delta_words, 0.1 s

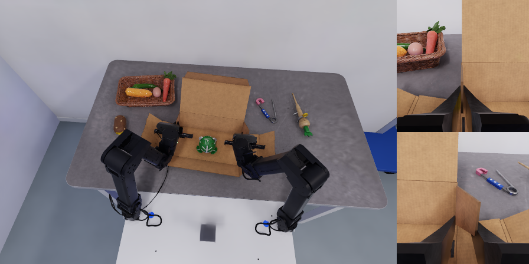R 230 903 515, 19 38 90, 98 -6 -18, 21. L -83 888 565, 15 31 94, 99 0 -16, 3. Camera 957, 1 86 50, 100 -2 0

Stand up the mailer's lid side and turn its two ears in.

R left 3 up 51 near 11 tipaway 3 ccw 2 tipleft 3 open 19 L close 3
